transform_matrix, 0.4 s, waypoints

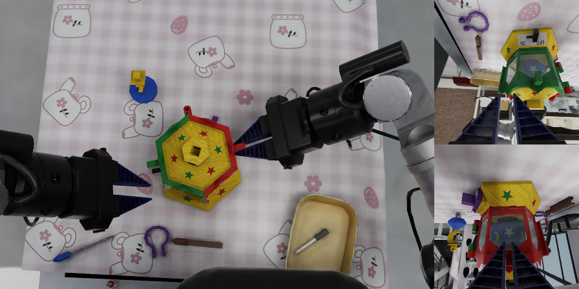R 340 -17 113, -17 75 -64, -97 -22 0, 11. L 253 137 163, 4 -64 -76, 99 12 -5, 22. Camera 162 15 968, 21 1 -98, 3 -100 0
right matrix: 0.141 -0.975 -0.172 0.340 -0.625 -0.223 0.748 -0.017 -0.767 0.002 -0.641 0.113; gripper: 0.011
left matrix: -0.118 0.992 0.039 0.253 0.756 0.116 -0.644 0.137 -0.644 -0.047 -0.764 0.163; gripper: 0.022

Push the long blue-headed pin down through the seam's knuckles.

right matrix: 0.141 -0.975 -0.172 0.340 -0.625 -0.222 0.748 -0.017 -0.768 0.002 -0.641 0.113; gripper: 0.000
left matrix: -0.276 0.935 0.222 0.178 0.756 0.354 -0.551 0.265 -0.594 0.016 -0.805 0.107
